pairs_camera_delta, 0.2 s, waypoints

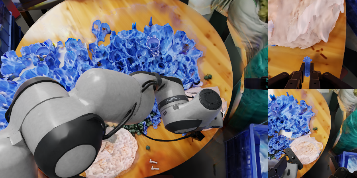R 366 -19 628, -3 -4 100, 100 -3 3, 88. L 223 186 933, 2 45 89, 68 65 -34, 13. Camera 965, 0 -44 -90

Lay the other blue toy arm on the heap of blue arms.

L: position x=-50 y=-49 z=+5 rotation rx=+0.2 ry=-11.2 rz=-20.0 grip=-13
